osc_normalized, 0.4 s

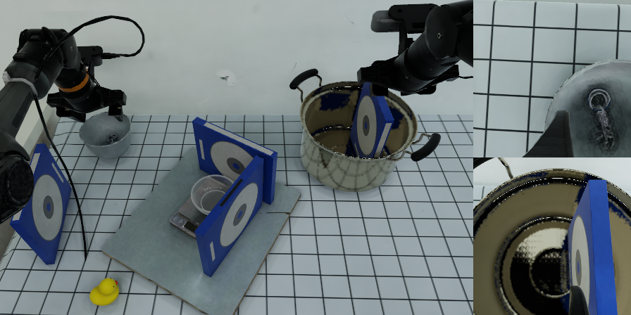R 519 -245 215, 57 1 -82, 2 -100 0, 44. L 594 301 102, 39 1 -92, 1 -100 0, 72. Camera 4 0 620, 67 2 -75, 0 -100 -3

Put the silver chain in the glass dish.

[0.000, 0.000, 0.000, 0.000, 0.000, 0.000, 0.11, 0.026, 0.005, -0.127, -0.037, 0.018, 0.071, -0.10]
